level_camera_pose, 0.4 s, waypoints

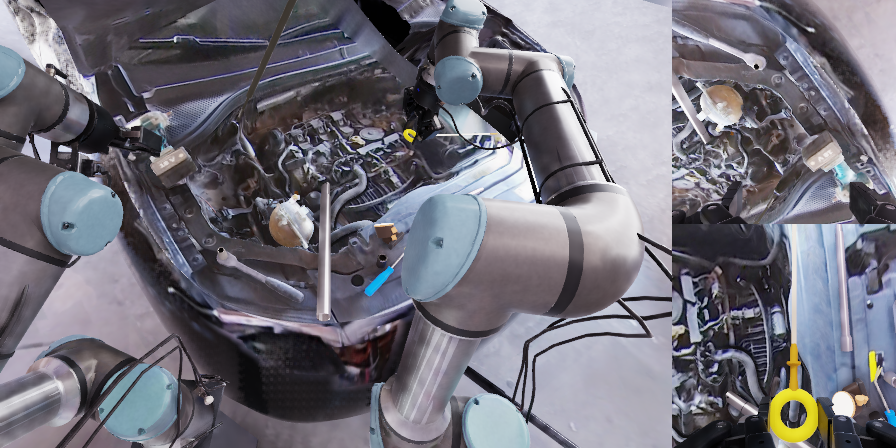R 201 647 718, -11 99 8, 41 12 -91, 41. L -353 500 501, 3 86 50, -100 0 6, 88. Camera 925, 2 82 57, 100 -2 0
R550662429489599508541512409041 L412625375503586550400500506088

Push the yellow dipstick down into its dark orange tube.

R510643450446583510498511401001
